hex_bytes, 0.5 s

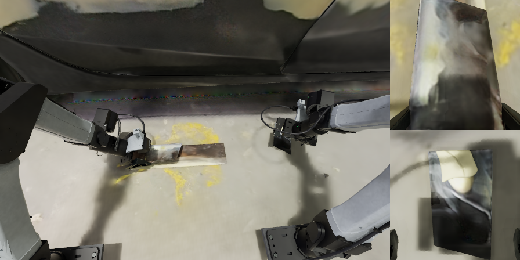R 391 610 321, 7 94 32, 96 2 -27, 98. L -140 640 241, 74 67 4, 7 -2 -100, 69. Camera 670, 4 88 48, 100 -5 0

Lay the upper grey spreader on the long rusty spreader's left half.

7FA81088780C7F77DE0007FE80B7FE7F980E7F659E
